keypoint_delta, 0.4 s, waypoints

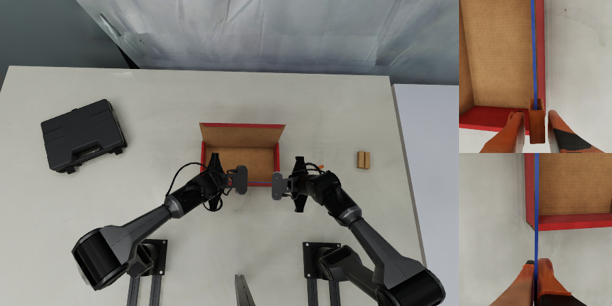R 198 839 166, -11 97 21, 4 -21 98, 2. L -35 817 169, 8 98 20, -3 20 -98, 20. Camera 971, 0 95 31, 100 0 0

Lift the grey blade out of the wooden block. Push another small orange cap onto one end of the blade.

R499500500500499504500501495 L501499499501503490501498511
